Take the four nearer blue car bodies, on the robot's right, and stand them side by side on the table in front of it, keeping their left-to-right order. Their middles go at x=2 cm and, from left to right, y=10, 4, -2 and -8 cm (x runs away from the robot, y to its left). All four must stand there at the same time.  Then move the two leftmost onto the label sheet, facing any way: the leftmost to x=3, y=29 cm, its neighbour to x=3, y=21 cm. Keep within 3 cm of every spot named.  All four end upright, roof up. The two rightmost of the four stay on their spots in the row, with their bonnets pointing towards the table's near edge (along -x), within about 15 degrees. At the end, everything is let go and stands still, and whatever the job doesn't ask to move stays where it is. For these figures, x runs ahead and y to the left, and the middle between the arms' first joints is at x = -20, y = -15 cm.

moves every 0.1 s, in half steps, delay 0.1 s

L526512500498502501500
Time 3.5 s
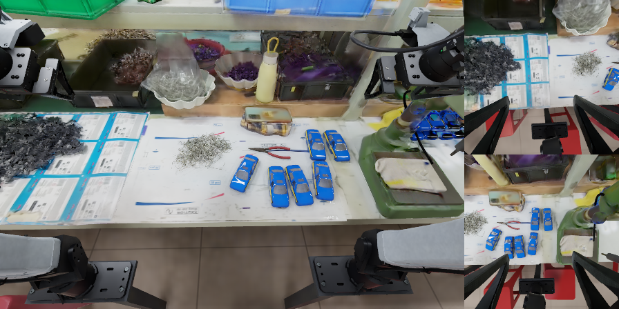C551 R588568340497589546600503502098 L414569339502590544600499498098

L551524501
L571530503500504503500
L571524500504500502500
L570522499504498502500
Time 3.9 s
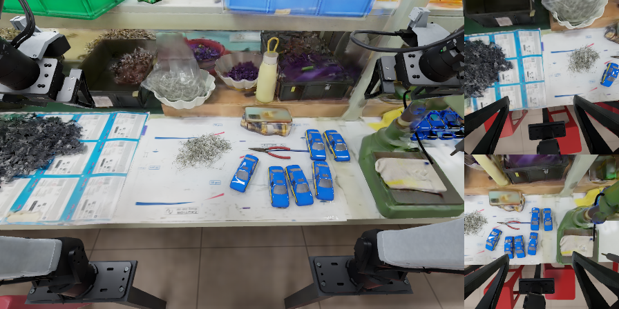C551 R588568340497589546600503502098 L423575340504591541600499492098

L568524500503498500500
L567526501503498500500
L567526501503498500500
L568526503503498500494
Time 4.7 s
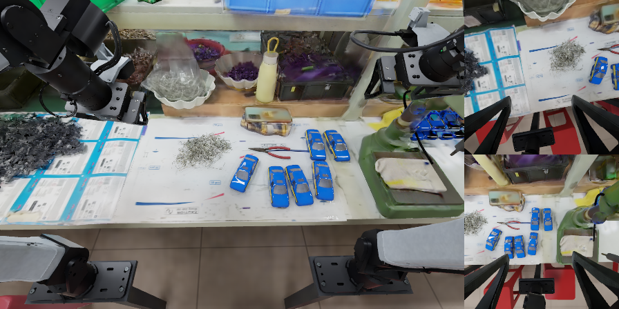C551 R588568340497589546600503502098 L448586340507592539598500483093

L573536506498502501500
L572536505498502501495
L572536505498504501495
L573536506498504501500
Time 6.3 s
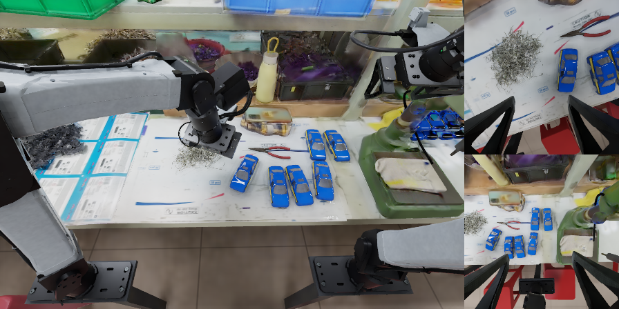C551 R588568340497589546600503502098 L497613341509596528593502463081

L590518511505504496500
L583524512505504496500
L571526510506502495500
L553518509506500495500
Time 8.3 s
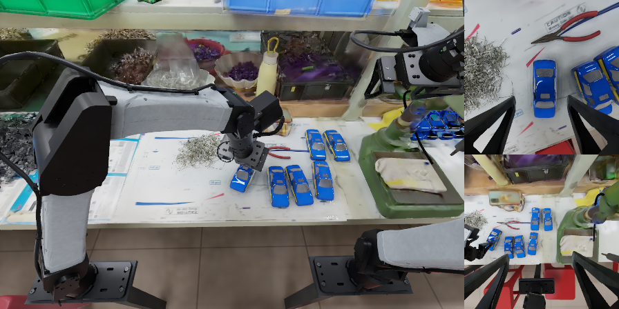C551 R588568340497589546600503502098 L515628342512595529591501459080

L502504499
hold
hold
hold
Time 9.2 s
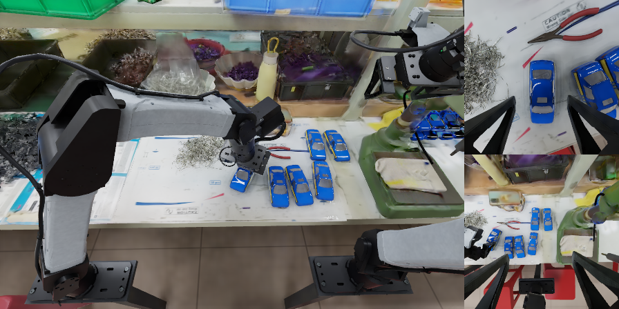C551 R588568340497589546600503502098 L516631342512595530591501459080

L500520497
L502518499
L499518498
L499518498
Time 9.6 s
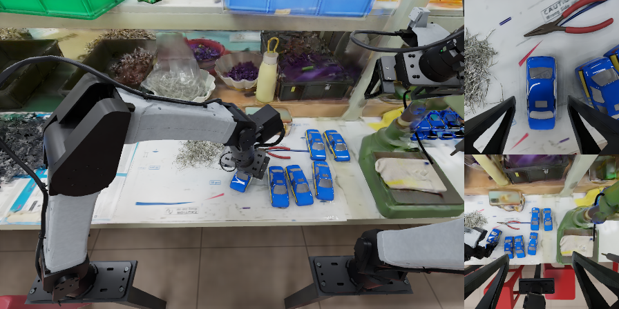C551 R588568340497589546600503502098 L517635342512595529591501458080

L499516498
L499514498
L500514500
L500510500
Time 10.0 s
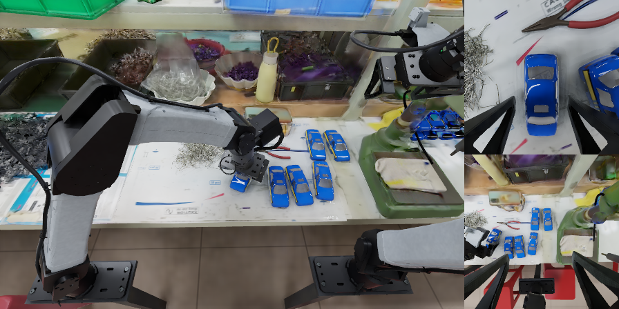C551 R588568340497589546600503502098 L516638342512595529591501458080

L500506500
hold
hold
hold
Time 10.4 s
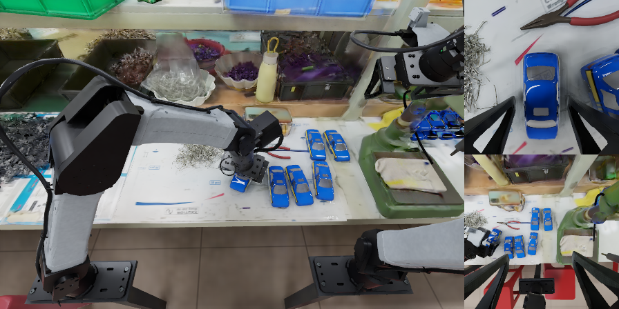C551 R588568340497589546600503502098 L516639341512595529591502458080

L500498500500502500460
L500498500500502500460
L500498500500502500468
L500498500500502500475
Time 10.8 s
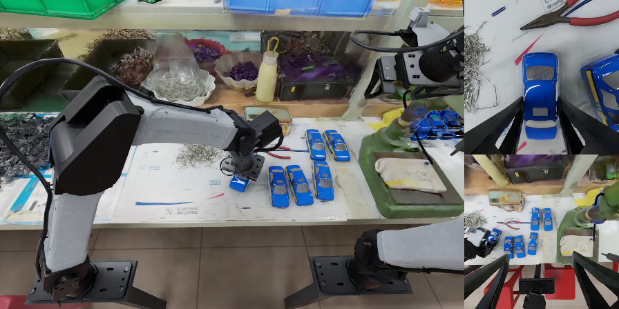C551 R588568340497589546600503502098 L516639341512595529591502458052

L500498500500500500475
L500498500500500500475
L504486502
L506470505
L498442504
L494416505
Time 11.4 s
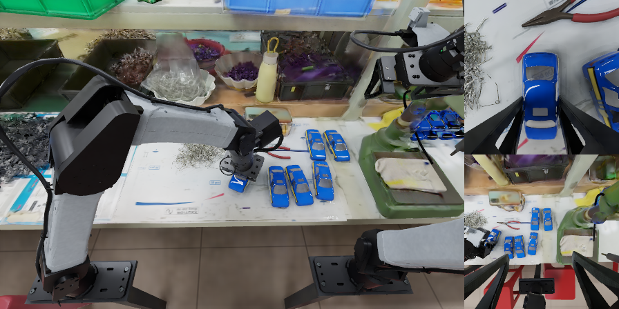C551 R588568340497589546600503502098 L515639341509596528591503458052

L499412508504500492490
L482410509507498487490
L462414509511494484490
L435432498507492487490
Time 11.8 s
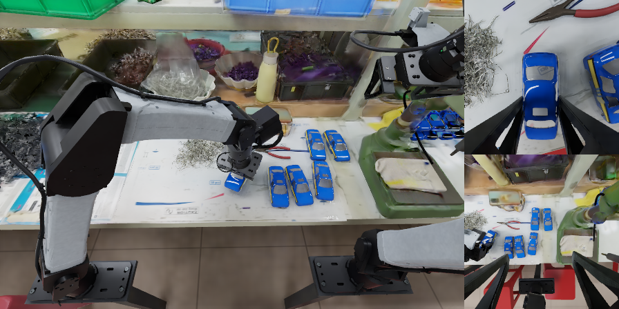C551 R588568340497589546600503502098 L512633339507596526591505458052

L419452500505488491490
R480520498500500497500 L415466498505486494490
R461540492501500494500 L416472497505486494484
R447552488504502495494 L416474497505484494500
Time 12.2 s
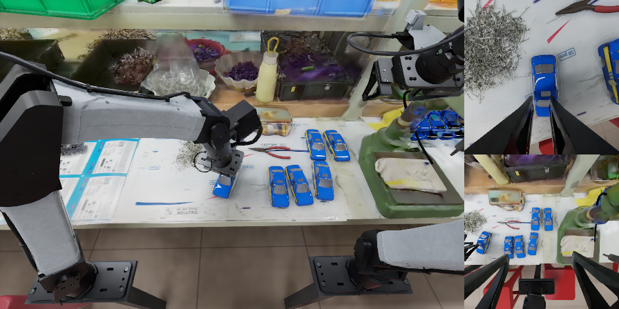C551 R587571341497589545600502503098 L499629336507596528593504463027

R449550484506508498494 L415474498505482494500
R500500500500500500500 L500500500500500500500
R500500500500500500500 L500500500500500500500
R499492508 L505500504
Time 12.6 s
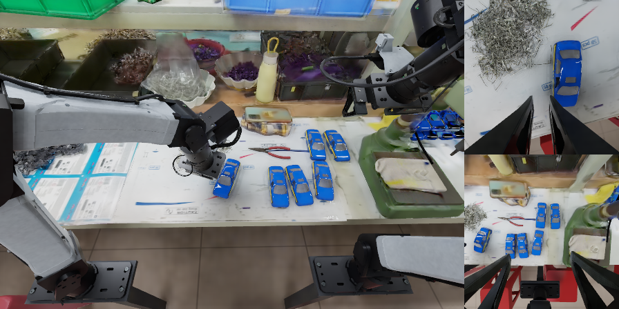C551 R580578339498590544600500504093 L490630334505596528594504467026

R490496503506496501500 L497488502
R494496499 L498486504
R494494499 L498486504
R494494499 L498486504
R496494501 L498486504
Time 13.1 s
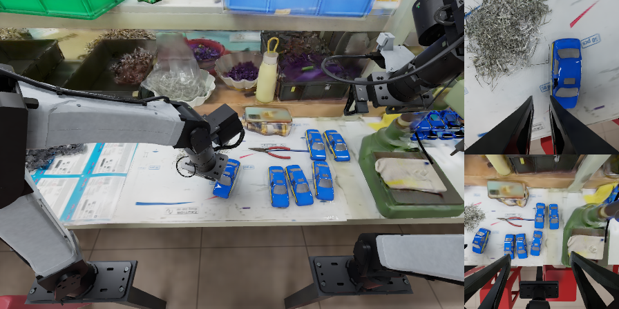C551 R581578339498590544600500505093 L491631334505596527594505466026

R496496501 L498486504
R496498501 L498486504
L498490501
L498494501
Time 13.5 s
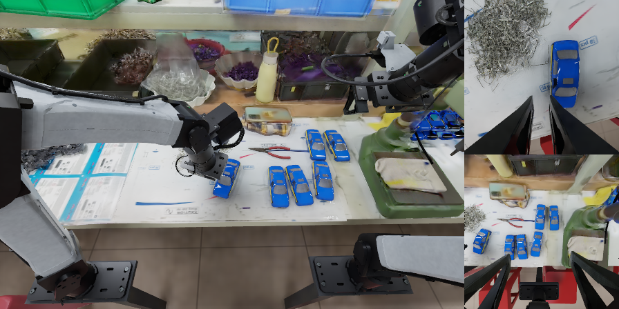C551 R580577339497589546600500505093 L491629334506596528594504466026

hold
hold
hold
L502488503498500497500
L505474506497500492500
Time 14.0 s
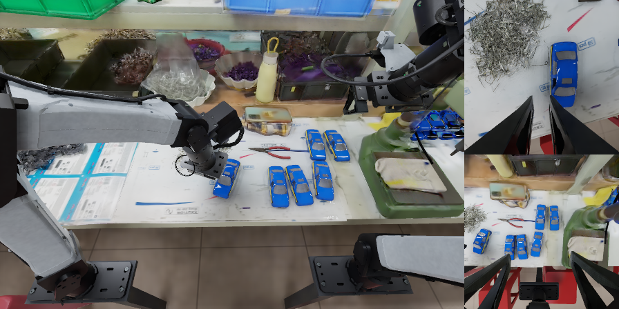C551 R580577340497589546600500506093 L491629334506596528594504466026

L523460510499498493521
L547448514504500489521
L562464518509500488540
L555492513507498492531
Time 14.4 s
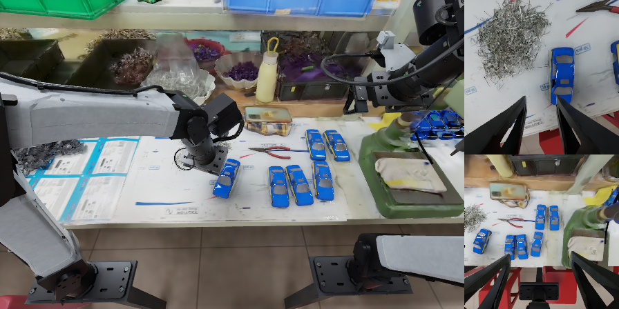C551 R580577340497589546600500506093 L492624336508596529595502468055

L546514504505498496514
L542520508
L537514509
L537512509
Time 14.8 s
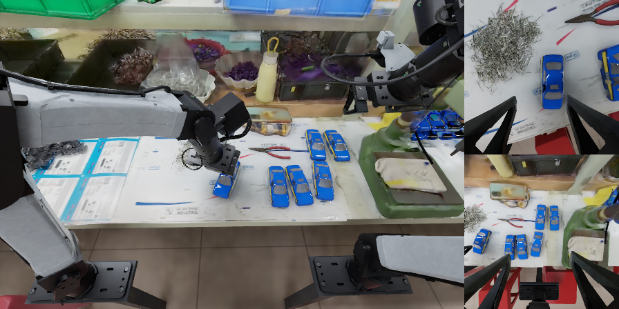C551 R580577340497589546600500506093 L496624336509595530595501468077

L536508510
L536510507
L535512509
L535510509
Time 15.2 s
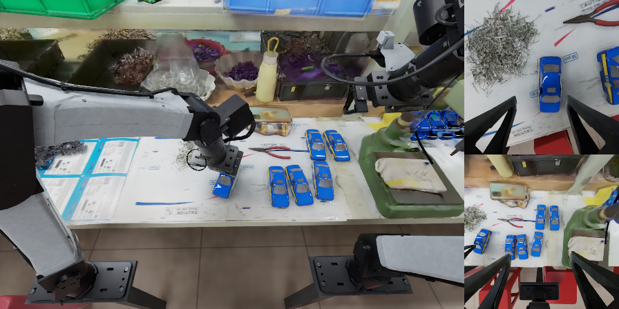C551 R580577340497589546600500506093 L498626337509595530595501469077

L531508507
L528504506
L525502506
L525504506
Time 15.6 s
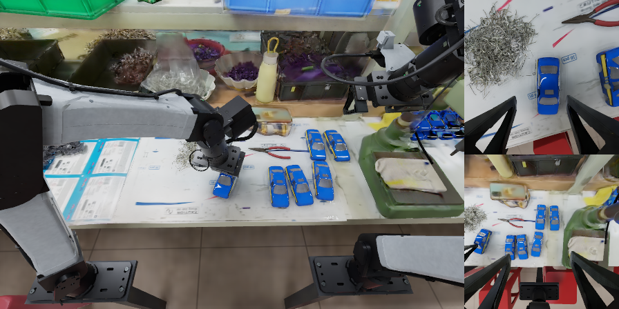C551 R580577340497589546600500506093 L499626337509595530595501469077

L525504506
L525504506
L517504502
L508502501
L504500502
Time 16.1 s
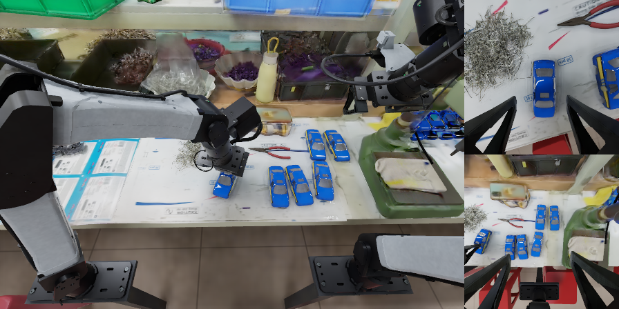C551 R580577340497589546600500506093 L502627338510595531595501469077

hold
hold
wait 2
L503518498
L506534495
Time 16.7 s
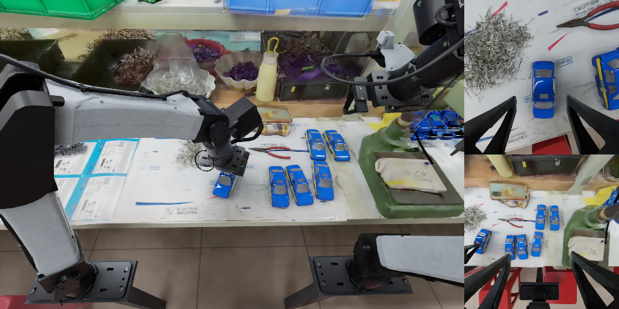C551 R580577340497589546600500506093 L503627338510594532595500469077

L501538492
L489546486495500506500
L482548486495500506500
L482546486495500506500
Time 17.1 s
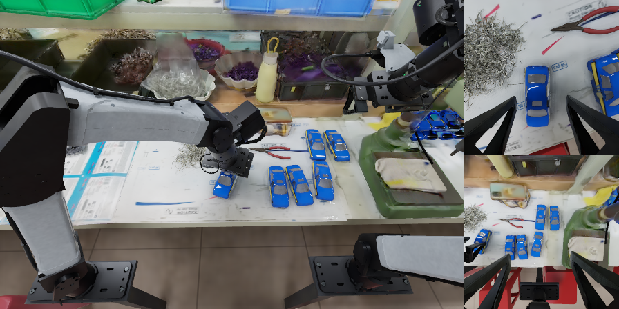C551 R580577340497589546600500506093 L506630339513593534595498468077

L481544485493500508500
L481540485493500508500
L481540485495500506500
L481534485495500506500
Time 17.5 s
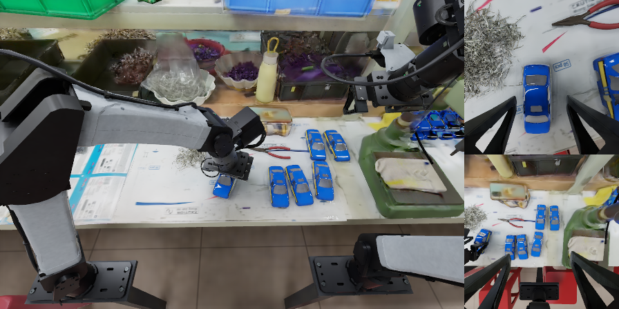C551 R580577340497589546600500506093 L506634339513593533595498468077

L479534486495500506500
L481534485495500506500
L479532486493500508500
L479530486493500508500
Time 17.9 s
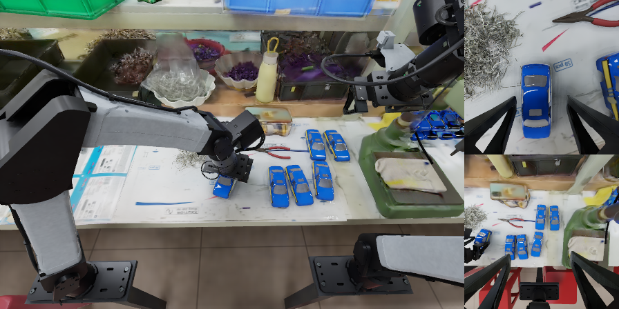C551 R580577340497589546600500506093 L506636339513593534595498469077

L482524486495500506500
L482520486495500506500
L482520486495500506500
L482520486495500506500
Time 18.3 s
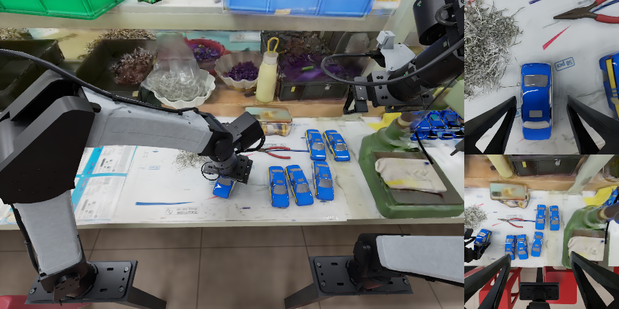C551 R580577340497589546600500506093 L505637339512594533595499469077

L483518488496500505500
L488510491
L495504496
hold
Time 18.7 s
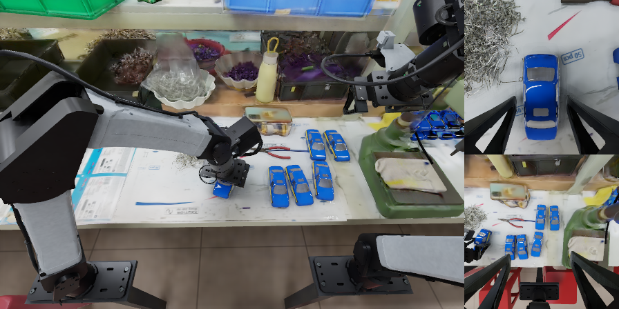C551 R580577340497589546600500506093 L503639337510594531595501469077

hold
R502500499500500500461 L500498500500500500460
R502500499500500500461 L500498500500500500460
R500500500500500500482 L500498500500500500471
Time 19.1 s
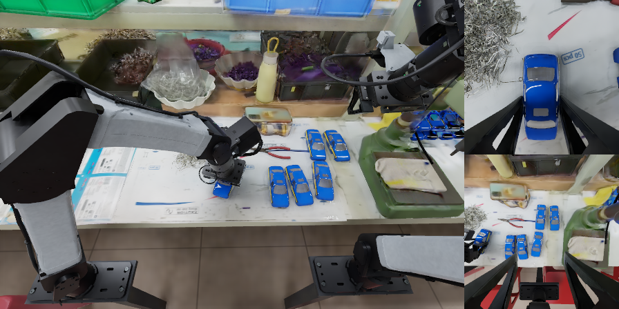C551 R580577340497589546600500506064 L503639337510595531595501469054

L500498500500500500475
L500498500500500500475
L500498500500500500475
L502484503
L506470505
L501442507
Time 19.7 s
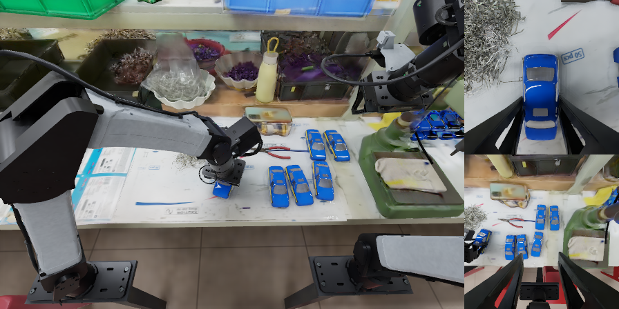C551 R580577340497589546600500506055 L503639337509595531595501469052

L495416506504500495490
L501412512505500491490
L485414514509498485490
L461426512509494485490
